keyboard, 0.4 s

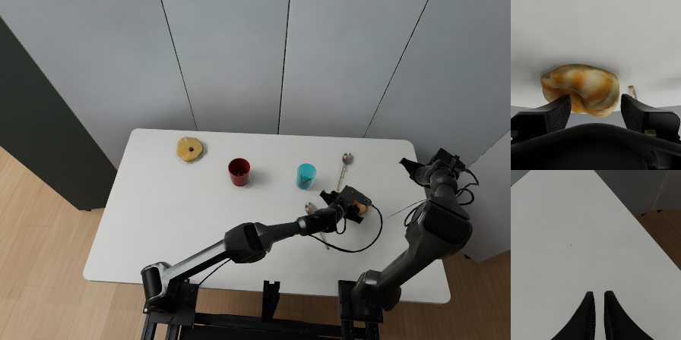R 540 913 520, 19 87 46, 76 17 -63, 6. L 321 1017 477, 51 63 58, -75 0 66, 60. Camera 1054, -1 86 52, 100 1 0

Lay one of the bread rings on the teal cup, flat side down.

L> d1 f4 x1
